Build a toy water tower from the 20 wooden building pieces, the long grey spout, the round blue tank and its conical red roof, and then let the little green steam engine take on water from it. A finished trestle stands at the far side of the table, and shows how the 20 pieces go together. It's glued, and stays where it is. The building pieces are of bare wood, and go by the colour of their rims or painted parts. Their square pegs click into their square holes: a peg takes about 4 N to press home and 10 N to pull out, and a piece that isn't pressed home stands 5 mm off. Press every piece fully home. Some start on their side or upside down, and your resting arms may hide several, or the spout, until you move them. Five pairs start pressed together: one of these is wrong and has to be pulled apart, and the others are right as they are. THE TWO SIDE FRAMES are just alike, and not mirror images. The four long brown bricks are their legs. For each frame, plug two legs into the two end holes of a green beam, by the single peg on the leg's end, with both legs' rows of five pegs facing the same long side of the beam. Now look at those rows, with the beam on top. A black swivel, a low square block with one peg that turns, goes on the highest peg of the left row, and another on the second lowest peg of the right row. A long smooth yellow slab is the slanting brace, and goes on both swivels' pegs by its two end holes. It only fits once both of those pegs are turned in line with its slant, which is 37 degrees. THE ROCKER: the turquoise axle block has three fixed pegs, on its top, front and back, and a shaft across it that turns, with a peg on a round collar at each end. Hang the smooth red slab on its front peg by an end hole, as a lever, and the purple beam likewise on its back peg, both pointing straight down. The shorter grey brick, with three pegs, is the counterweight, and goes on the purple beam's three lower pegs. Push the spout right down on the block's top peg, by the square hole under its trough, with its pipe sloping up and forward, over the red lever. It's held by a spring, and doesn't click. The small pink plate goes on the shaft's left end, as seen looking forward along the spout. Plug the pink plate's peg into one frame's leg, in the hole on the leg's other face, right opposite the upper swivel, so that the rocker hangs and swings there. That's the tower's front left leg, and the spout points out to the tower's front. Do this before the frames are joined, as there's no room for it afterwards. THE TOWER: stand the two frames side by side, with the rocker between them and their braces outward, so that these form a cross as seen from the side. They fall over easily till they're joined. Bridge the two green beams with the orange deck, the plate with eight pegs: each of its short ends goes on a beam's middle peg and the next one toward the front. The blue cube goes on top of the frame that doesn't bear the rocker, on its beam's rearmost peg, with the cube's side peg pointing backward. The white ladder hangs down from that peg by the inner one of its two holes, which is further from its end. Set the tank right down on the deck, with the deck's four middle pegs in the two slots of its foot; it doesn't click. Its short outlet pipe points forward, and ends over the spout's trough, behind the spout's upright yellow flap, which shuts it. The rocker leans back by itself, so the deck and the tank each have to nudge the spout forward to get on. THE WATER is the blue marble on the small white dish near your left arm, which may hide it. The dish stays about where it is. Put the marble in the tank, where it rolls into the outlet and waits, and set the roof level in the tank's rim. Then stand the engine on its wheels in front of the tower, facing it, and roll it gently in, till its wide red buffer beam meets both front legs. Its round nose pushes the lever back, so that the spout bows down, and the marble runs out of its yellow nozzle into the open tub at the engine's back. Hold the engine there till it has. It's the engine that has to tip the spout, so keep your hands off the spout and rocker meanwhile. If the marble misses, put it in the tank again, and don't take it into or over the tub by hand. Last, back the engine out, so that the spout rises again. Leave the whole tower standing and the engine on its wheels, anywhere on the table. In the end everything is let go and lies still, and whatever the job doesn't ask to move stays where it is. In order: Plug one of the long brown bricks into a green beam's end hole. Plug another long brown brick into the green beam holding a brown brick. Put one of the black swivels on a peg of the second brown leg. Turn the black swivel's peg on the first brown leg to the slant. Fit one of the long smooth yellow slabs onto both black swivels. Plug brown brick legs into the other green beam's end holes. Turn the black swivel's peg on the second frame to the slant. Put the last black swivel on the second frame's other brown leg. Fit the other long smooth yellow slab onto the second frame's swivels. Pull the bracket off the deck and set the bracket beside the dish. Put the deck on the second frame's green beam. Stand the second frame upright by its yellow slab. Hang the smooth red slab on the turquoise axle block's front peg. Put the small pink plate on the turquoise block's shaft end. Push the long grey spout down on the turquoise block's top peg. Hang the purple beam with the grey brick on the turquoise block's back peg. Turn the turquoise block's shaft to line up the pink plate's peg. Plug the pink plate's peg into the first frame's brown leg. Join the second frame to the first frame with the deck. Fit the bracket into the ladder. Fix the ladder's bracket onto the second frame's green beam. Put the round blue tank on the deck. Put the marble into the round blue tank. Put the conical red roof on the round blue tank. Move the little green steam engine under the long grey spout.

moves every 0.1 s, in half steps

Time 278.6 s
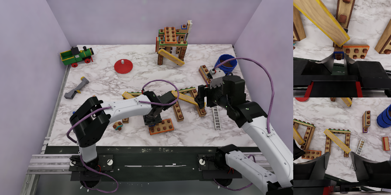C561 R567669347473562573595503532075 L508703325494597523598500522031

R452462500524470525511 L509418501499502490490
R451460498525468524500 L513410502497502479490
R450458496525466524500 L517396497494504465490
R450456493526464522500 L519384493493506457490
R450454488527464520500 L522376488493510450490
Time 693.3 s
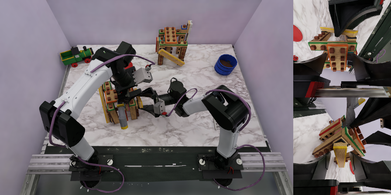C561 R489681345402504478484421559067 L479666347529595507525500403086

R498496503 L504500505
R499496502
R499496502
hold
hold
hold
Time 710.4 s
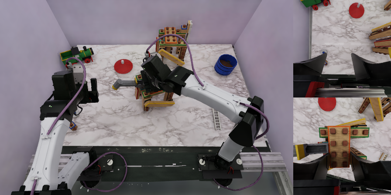C561 R509664360477573565594499534063 L435662347498565576600500502086

R497526498487498498490
R495534497483496496490
R493534496483496496490
R493532496486498496490
R494534494487498494490
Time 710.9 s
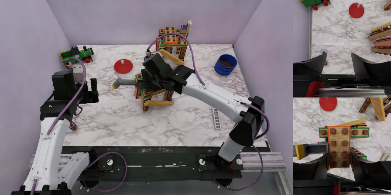C561 R509664360476573564594501535063 L435662347498565576600500502086

R494536494487498494490
R496536495487498494490
R496536495487498494490
R496534495487498494490
R498528496490500493490
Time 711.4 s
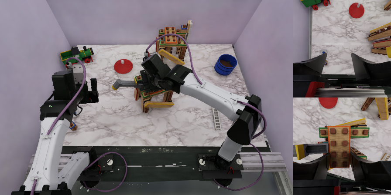C561 R508667360476576561593501536063 L435662347498565576600500502086

R501518496493500496490
R502504497
R505504496
R505504496
R504508498
R504510498
R504510498
R502510497
R504510498
R504510498
R504510498
R502510497
R502510497
R504510498
R504510498
R502510497
R502510497
R502510497
R502510497
R504510498
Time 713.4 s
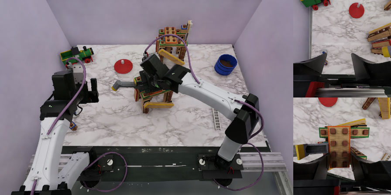C561 R508668360477576560593500536063 L435662347498565576600500502086

R503510495
R503510495
R503508495
R503510495
R503510495
R503508495
R503508495
R503508495
R503508495
R502508497
R502508497
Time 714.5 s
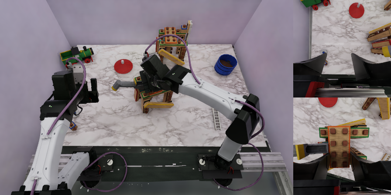C561 R508668360476576561593500536063 L435662347498565576600500502086

R502508497497500498524
R502508497497500498524
R502508497498500499523
R504504498
R504504498
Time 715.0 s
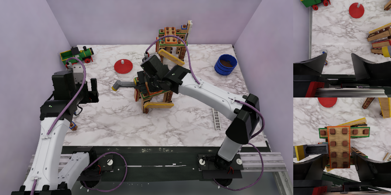C561 R508668360477576561594502534086 L435662347498565576600500502086

R504502498498496496500
R505502496498496496500
R505502496
R502502497
R505502496
R504502498
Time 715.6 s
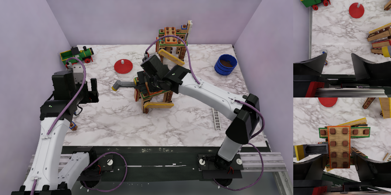C561 R508668360476576560594502535086 L435662347498565576600500502086

R504502498
R504502498
R504502498
hold
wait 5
R502494494 L490510501493496500468
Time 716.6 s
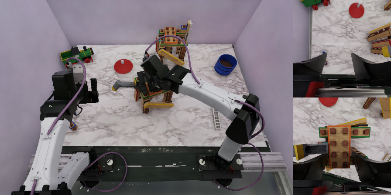C561 R508668360476576560593502536086 L435662347498565576600500502081

R502490489 L480520501485492497468
R503482488 L473530501479488496477
R504472486 L469530499474486495500
R506462487 L474526499476488493500
R504456486 L474520499478488493500
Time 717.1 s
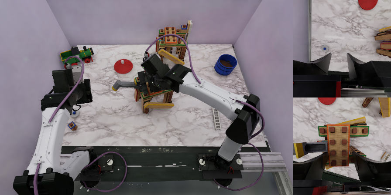C561 R509667359478578559594500535086 L429670347493576565599500511054

R503448485 L475514498481486492500
R500440486 L476516496479486491500
R498430484506500506500 L477518494477486492500
R494422484506500509500 L476518493476484489500
R499408480510500514500 L477518492476484489500
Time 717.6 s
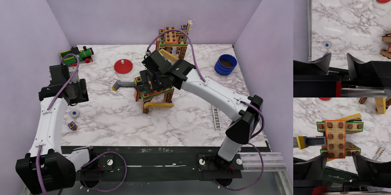C561 R513661355481581556594497535086 L422676346490585552598499521054

R508396477513500516500 L478520490476484489500
R520390473514500519468 L482518488479484488500
R527380470517500521468 L484516487479486488500
R522388474517502521476 L488510489485488490500
R525394473517500521500 L489506491485488490500
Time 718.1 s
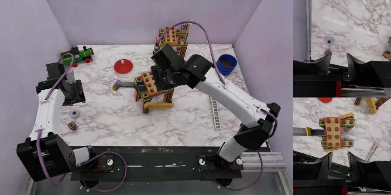C561 R520648350479579557594499535054 L418681344489591539595498530054

R529400471516500520500 L489506491487488491500
R534400467516500520500 L489508491485488490500
R522414478516500520500 L493504493488490492500
R529416478516502520500 L494504491487490491500
R536422478515502517500 L492504490487490491500
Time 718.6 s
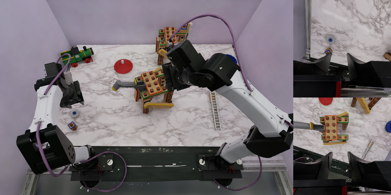C561 R528638343476577559594501535054 L415684343490594532594498535054

R548420474513502516500 L489506488485488490500
R534426482513502516500 L493504488488490492500
R543450507511506512500 L494506487487490491500
R548480529507508507500 L493506488485490490500
R549500542503510502500 L489508488485488490500
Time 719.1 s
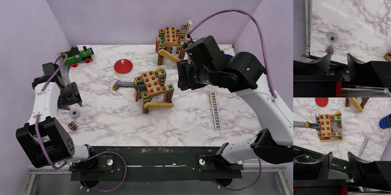C561 R540632342479576561596503529054 L412686341491597524591498540054

R539522550501508498500 L490510486483488489500
R523534556499504497500 L492508483483488489500
R517544564499502497500 L494506484483488489500
R501526560 L496502488488490489500
R497528565507500504500 L497504486488490489500
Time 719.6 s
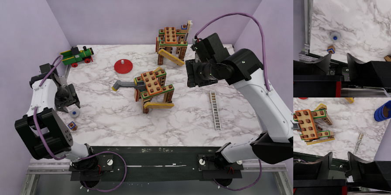C561 R550640347489582556598498522054 L409689340493598516589499545054

R501534570505500503500 L497504483486488488500
R510546579503502502500 L494506484484486487500
R506534571505502503500 L499504487486490488500
R505536568505500503500 L500504486486490488500
R511536567507500504500 L501502484486490488500
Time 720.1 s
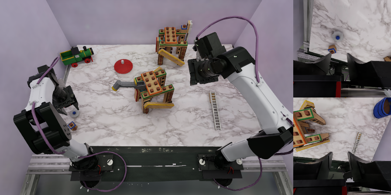C561 R557650354495586550598496517054 L407692338496600509586499551054

R523546570505502503500 L498504482484488487500
R517536564508502503500 L499502483486488488500
R517538562507500504500 L501502481486488488500
R520540561507500504500 L501502481484488487500
R532550564505502503500 L498504482483488486500
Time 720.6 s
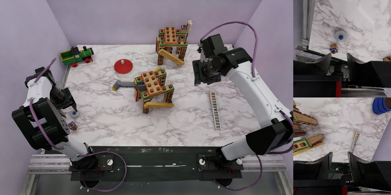C561 R565659359499589545599495512054 L404694335500600502583499556054

R525540560506502502500 L501502484484490487500
R526542555507500504500 L503502481484490487500
R529542553507500504500 L504500479484488487500
R542552552504502505500 L500502478483486486500
R533540551507502504500 L503500481484488487500
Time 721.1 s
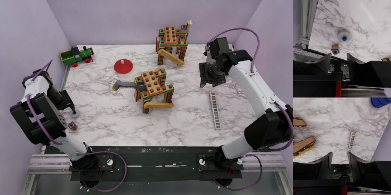C561 R574668362502592539600495507054 L403696334503600497580500560054

R531544547507500504500 L504500479486488486500
R533546544507500504500 L504500479486488486500
R546554543507502504500 L501500477484486484500
R539544543508502503500 L503500481484490487500
R539546538508500503500 L506498480486490486500
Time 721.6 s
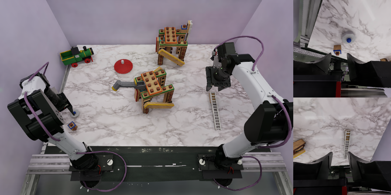C561 R586679363504595532600495501054 L400699331508599490577500564054

R541548537507500504500 L509496479486490486500
R546554533507500504500 L507496478484488484500
R540548534507502504500 L508496481484490487500
R527546535509498504500 L509496482487492487500
R513540538512496503500 L511492483489492488500
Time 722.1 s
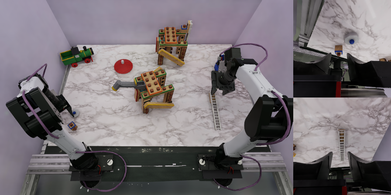C561 R594687362504596527600497497054 L399701330512598486574500567054

R512540537512496503500 L511492483489492488500
R512536537512498503500 L511490483489492488500
R510530535513498502500 L512490486489494488500
R507526536513496502500 L513490487491494489500
R506522535513496502500 L513490487489494491500
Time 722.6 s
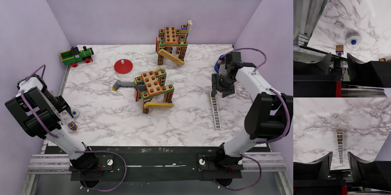C561 R597693362503596526600498496054 L399701329513598485573501568054

R506522535513496502500 L513490487489494491500
R507522533513498502500 L514490486491494489500
R505522532512498501500 L513490484491494489500
R502516533512496501500 L513488487491494489500
R499512533513496502500 L513488487491494489500
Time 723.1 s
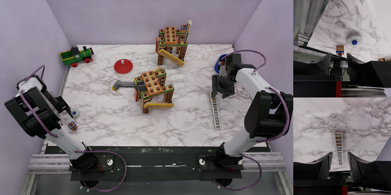C561 R598696362503597526600498496054 L398702328514598484572501569054

R498508532513496502500 L515488488491496489500
R499506531513496502500 L515488488491496492500
R499504531512496501500 L514488490493496493500
R499504531512496501500 L511492491494498494500
R498504528512498501500 L508494496496498495500
